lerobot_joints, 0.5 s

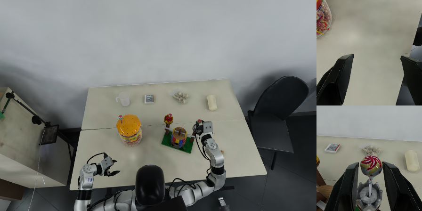R joints -36 -68 -31 -9 76 64 -4, 367 -272 287, 97 14 -20, 14 -99 -1, 26. L joints 24 74 48 -24 -42 28 -78, 188 208 135, 28 -72 -64, -93 -38 2, 56. Camera -106 -13 1159, 57 -3 -82, -5 -100 0
{"right_j1.pos": -36.4, "right_j2.pos": -68.1, "right_j3.pos": -31.0, "right_j4.pos": -9.2, "right_j5.pos": 76.5, "right_j6.pos": 64.2, "right_j7.pos": -4.4, "right_grip.pos": 32, "left_j1.pos": 24.1, "left_j2.pos": 74.2, "left_j3.pos": 48.2, "left_j4.pos": -23.5, "left_j5.pos": -42.2, "left_j6.pos": 28.2, "left_j7.pos": -77.8, "left_grip.pos": 69}

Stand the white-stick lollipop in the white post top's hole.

{"right_j1.pos": -31.1, "right_j2.pos": -64.4, "right_j3.pos": -31.9, "right_j4.pos": -12.7, "right_j5.pos": 72.8, "right_j6.pos": 60.4, "right_j7.pos": -2.1, "right_grip.pos": 0, "left_j1.pos": 24.1, "left_j2.pos": 74.2, "left_j3.pos": 48.2, "left_j4.pos": -23.5, "left_j5.pos": -42.2, "left_j6.pos": 28.2, "left_j7.pos": -77.8, "left_grip.pos": 69}
